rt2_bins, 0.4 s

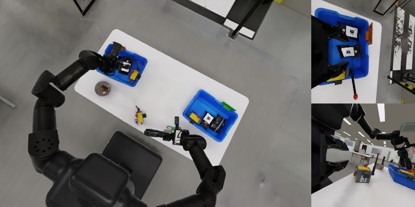R 257 -29 129, -39 92 -9, 26 2 -96, 40. L 572 360 107, 44 6 -90, 12 -99 0, 78. Camera 292 -82 1152, 15 9 -98, 52 -85 0

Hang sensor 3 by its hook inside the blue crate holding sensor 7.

0 129 113 128 127 128 128 152 109 107 157 132 130 107 34
